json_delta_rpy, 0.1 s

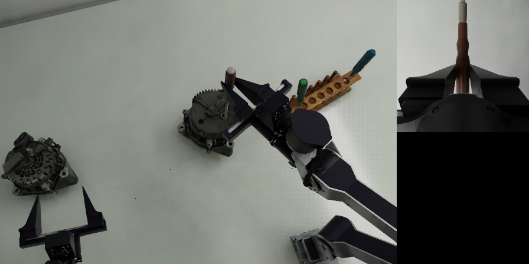R 349 -123 357, 90 44 -4, -44 90 0, 17. L 253 269 222, 99 -3 -10, 5 99 16, 88. Camera 55 22 967, 33 -9 -94, -27 -96 0

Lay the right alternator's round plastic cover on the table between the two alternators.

{"right": {"position": {"x": -7.4, "y": -7.7, "z": 1.6}, "rotation": {"roll": -0.3, "pitch": 1.1, "yaw": 1.7}, "grip": 0.00}, "left": {"position": {"x": 4.3, "y": -11.0, "z": 0.4}, "rotation": {"roll": 1.1, "pitch": 1.8, "yaw": -2.0}}}
